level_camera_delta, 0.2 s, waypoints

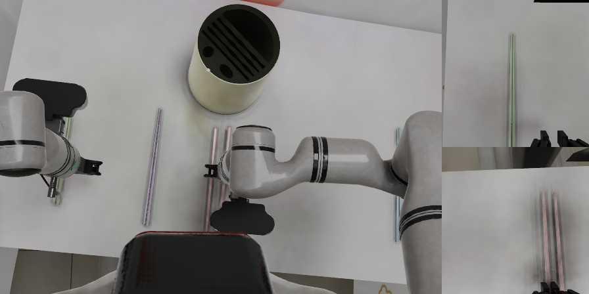R 90 875 68, -1 100 0, -100 -1 10, 5. L -179 814 73, 0 100 0, 100 0 -9, 17. Camera 905, 9 99 14, 100 -9 0

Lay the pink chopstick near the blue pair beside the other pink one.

R496502500500500500495 L501500500500501500499
